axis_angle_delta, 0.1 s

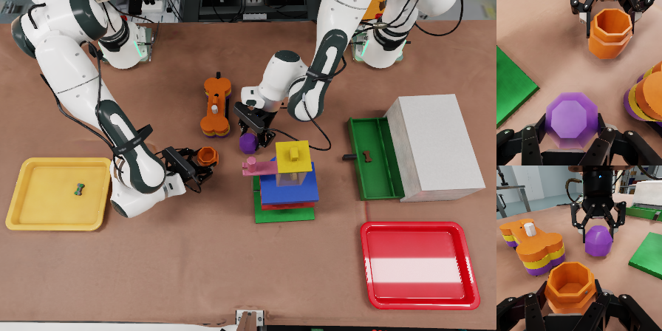R 467 -147 45, -64 62 -45, 70 72 0, 71. L 404 1 37, 33 -33 -88, -70 -71 0, 71. Camera 874 25 1039, -35 -3 -93, -1 100 -2

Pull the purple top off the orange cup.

right position: -0.2 0.0 0.1; rotation: 0.41 0.12 0.91 0.3; gripper: 3.1
left position: 0.0 0.1 -0.1; rotation: 0.93 0.19 0.31 0.5; gripper: 3.1
